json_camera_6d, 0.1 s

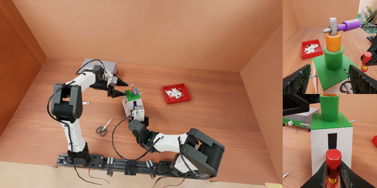R -28 99 858, -18 -61 77, 98 -14 11, 17. L -91 -25 870, 97 20 11, -12 86 -49, 58. Camera 920, 2 -55 -83
{"right": {"position": [-0.028, 0.099, 0.858], "rotation": [-0.039, -0.782, -0.622, 0.983, -0.141, 0.115], "gripper": 0.017}, "left": {"position": [-0.091, -0.025, 0.870], "rotation": [0.194, -0.467, -0.863, -0.119, 0.862, -0.493], "gripper": 0.058}}

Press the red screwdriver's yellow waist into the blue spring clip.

{"right": {"position": [-0.028, 0.099, 0.858], "rotation": [-0.040, -0.782, -0.622, 0.983, -0.141, 0.115], "gripper": 0.003}, "left": {"position": [-0.066, -0.017, 0.868], "rotation": [0.217, -0.531, -0.819, -0.117, 0.819, -0.562], "gripper": 0.058}}
